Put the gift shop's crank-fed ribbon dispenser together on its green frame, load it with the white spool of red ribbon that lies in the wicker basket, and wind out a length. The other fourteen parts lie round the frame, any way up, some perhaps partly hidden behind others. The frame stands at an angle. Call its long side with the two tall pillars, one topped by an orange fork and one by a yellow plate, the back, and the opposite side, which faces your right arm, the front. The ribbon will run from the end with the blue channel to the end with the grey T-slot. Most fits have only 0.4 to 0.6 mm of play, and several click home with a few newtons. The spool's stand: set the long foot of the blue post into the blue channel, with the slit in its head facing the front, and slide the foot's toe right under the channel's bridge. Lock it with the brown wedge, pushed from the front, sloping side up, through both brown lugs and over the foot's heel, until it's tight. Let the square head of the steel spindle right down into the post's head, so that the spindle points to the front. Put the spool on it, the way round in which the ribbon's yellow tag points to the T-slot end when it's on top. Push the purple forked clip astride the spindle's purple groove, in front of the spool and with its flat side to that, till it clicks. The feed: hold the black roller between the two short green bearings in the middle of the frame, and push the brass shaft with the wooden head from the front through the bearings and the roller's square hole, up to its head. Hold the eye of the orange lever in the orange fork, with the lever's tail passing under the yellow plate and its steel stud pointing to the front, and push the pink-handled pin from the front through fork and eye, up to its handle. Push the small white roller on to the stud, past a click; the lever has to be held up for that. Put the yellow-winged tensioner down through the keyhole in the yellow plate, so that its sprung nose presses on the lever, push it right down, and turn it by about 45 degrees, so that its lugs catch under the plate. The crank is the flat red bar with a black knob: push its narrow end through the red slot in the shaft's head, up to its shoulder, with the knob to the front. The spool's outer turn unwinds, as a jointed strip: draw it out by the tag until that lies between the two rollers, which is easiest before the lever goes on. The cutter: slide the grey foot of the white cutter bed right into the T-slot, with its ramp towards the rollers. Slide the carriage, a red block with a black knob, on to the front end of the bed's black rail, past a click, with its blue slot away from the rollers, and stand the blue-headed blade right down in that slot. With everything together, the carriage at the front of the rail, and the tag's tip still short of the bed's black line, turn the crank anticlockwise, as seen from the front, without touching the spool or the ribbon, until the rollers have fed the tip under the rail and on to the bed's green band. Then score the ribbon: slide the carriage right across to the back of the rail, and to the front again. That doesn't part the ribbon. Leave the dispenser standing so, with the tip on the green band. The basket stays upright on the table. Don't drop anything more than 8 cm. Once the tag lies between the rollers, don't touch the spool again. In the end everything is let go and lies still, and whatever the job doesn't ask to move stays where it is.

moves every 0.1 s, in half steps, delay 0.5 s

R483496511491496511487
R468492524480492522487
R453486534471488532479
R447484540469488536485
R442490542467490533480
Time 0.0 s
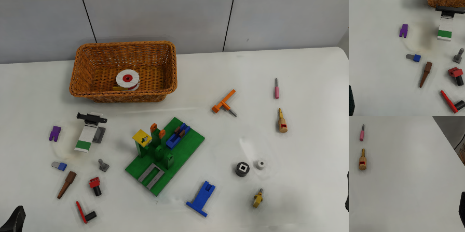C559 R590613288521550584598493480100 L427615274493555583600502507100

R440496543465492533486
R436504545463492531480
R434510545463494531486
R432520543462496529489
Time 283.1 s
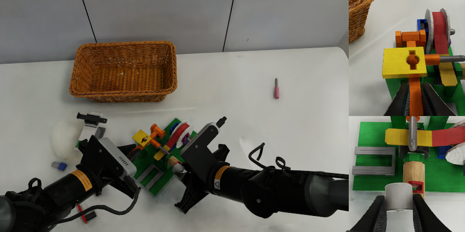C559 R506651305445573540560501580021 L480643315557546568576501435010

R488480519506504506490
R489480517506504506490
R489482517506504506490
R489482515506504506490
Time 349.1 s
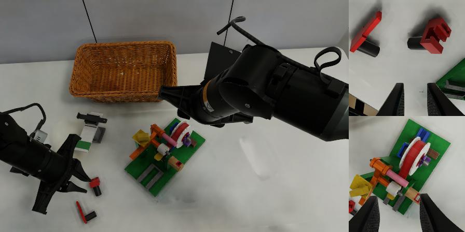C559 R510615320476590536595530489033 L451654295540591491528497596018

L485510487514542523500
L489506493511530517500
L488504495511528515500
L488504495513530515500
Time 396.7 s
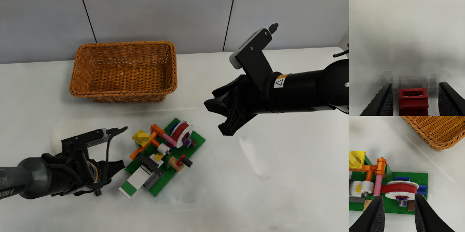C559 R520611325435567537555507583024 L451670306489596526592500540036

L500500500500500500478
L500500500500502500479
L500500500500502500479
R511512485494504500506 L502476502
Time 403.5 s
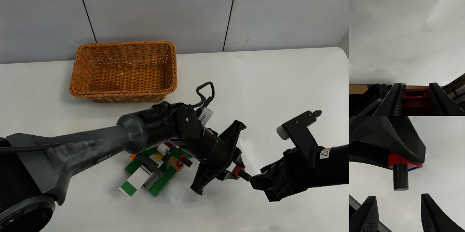C559 R543635295445582514570537561035 L535647302561579492556464574021

R490518503
R490520503
R490520503
R494516502
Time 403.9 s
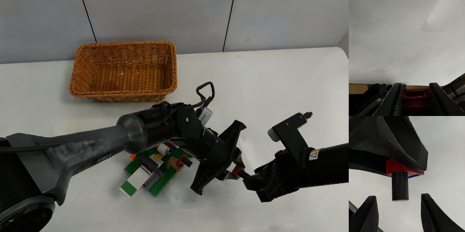C559 R541638295446583514570536561035 L535647302561579492556464574021

R496510502
R498508500
R498506500
R498506500
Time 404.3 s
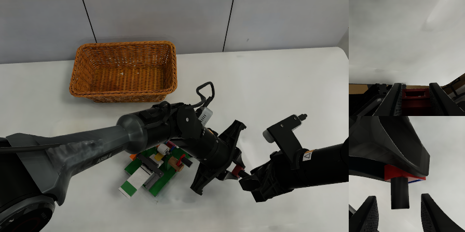C559 R540641296446583513571537561035 L535647302561579492557464574021

R498506500
R498506500
R500504500
hold
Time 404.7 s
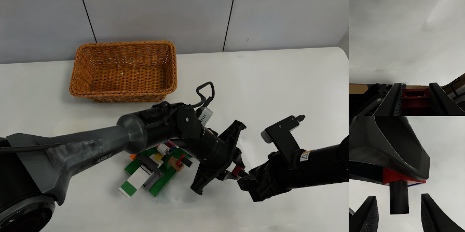C559 R539641296446583513571537560035 L535647302561579492557464574021

hold
hold
R500500500500500500465
R500500500500500500465
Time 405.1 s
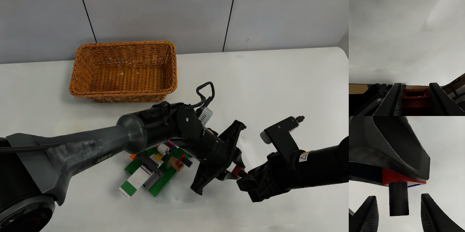C559 R539642296446583513571537560035 L535647302561579492557464574021

R500500500500500500480
R500500500500500500487
R500500500500500500487
R500500500500500500487
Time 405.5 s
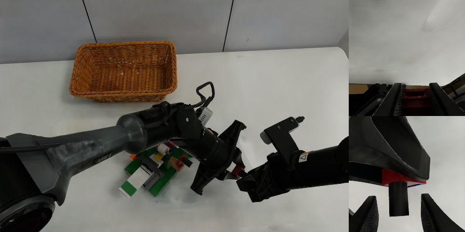C559 R539642296445583513571537559028 L535647302561579492557464574021

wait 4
L500502500500500500514
L500502500500500500509
L500500500500500500507
hold
hold
hold
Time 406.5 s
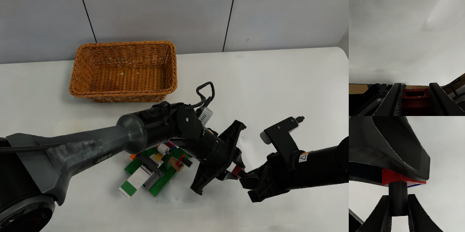C559 R539642296445583513571537560013 L535647302561579492557464574022

L488486503
L476474504
L465466505502500502500
L459468505504498504500
R490500499490512503490 L446468500509498507500
R480500498478524504490 L434464495515498509500
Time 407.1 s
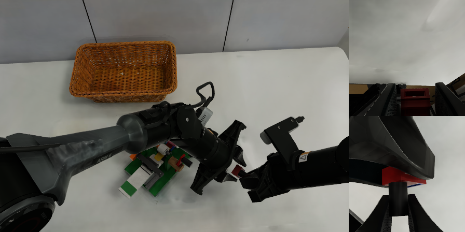C559 R539642296445583513571537560013 L535646302561579492557464574031

R476500500474530504490 L424462492519498512500
R476496504476530504490 L420460494521496512500
R477492508480524504490 L422464494519496512500
R479490510482524505490 L422464494519496514500
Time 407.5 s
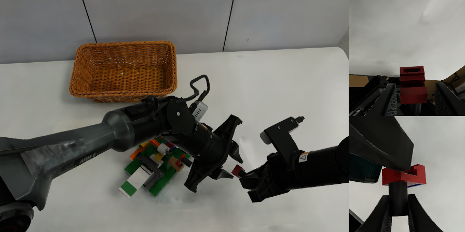C559 R539642296445583513571537559013 L531640302561579493556463574031

R477490508482524505490 L420466492521496514500
R477490508482524505490 L420466492521496514500
R477492508482524505490 L420466492521496512500
R475492508482524505490 L420466492521496512500
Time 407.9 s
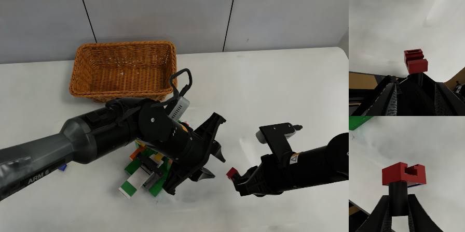C559 R535643294446583509578547541013 L520632300557582501558458570031

R475490508482524505490 L422466494521496514500
R475490510482524505490 L420466494523494514500
R475490510480526504490 L416466495523492514500
R475490508482524505490 L418468495523492514500
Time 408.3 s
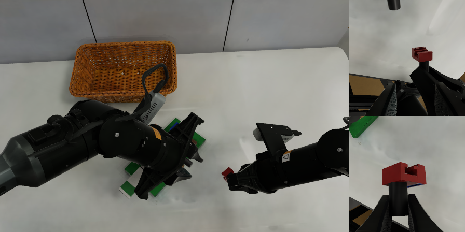C559 R532643294445584506582552524013 L508625297553584512559454566031

R473488508482524505490 L418468495521494514500
R473488508481524507490 L418466493523494514500
R473490508481524507490 L420466494521494514500
R471490508477528506490 L446480500515494509500
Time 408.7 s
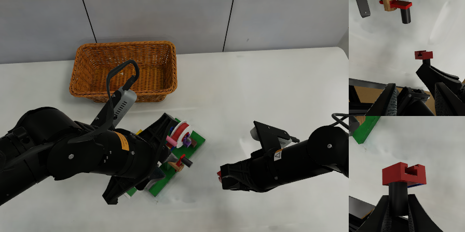C559 R529644294445584503583555507013 L496618295548585523560449562031

R467490507473532506490 L470494504507496507500
R465490507469536508490 L487502507504498504500
R463490507469536508490 L493504507
R463488507469536508490 L493504507
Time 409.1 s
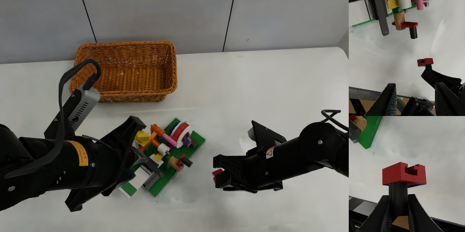C559 R526643294444583500582556489013 L483611293543583534562445556031

R463488507469536508490 L493504507
R463488507469536508490 L496502506
R463490507469536508490 L498502504
R463490507469536506490
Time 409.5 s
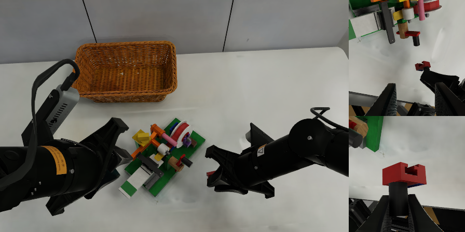C559 R521643294442582497577554465013 L479609292541583538562444555031

R463488507469536506490
R463488507469536508490
R463488507469536508490
R461488505467536507490
